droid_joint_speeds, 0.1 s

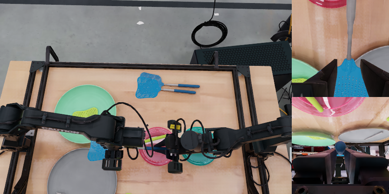R joints 5 84 33 14 4 4, -23 -72 119, 0 82 -57, -100 1 1, 12. L joints -2 114 96 -70 -1 -1, -21 73 125, 0 -5 -100, -100 2 0, 29. Camera -189 -28 1021, 37 0 -93, 2 -100 1

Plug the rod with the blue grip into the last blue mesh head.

[0.00, 0.00, 0.00, 0.00, 0.00, 0.00, 1.00, 0.03, -0.09, -0.08, 0.10, 0.04, -0.04, 0.71]
